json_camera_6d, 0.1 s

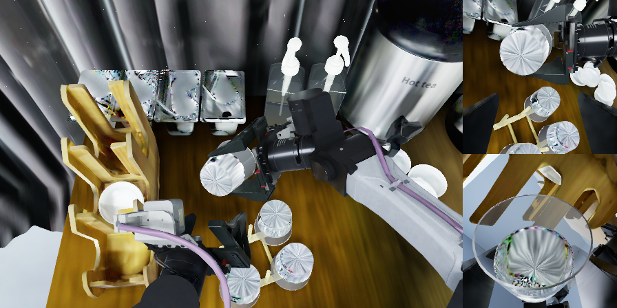R -14 31 651, -85 12 51, 33 88 33, 75. L -26 99 554, 21 -76 62, 90 -10 -43, 87. Camera 812, 0 -51 -86
{"right": {"position": [-0.014, 0.031, 0.651], "rotation": [0.411, -0.451, 0.793, 0.328, 0.884, 0.332], "gripper": 0.075}, "left": {"position": [-0.026, 0.099, 0.554], "rotation": [-0.388, -0.647, -0.656, 0.897, -0.102, -0.429], "gripper": 0.087}}

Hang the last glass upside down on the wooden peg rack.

{"right": {"position": [-0.004, 0.035, 0.624], "rotation": [0.370, -0.404, 0.836, 0.284, 0.906, 0.312], "gripper": 0.033}, "left": {"position": [-0.026, 0.099, 0.554], "rotation": [-0.387, -0.647, -0.657, 0.898, -0.102, -0.429], "gripper": 0.087}}
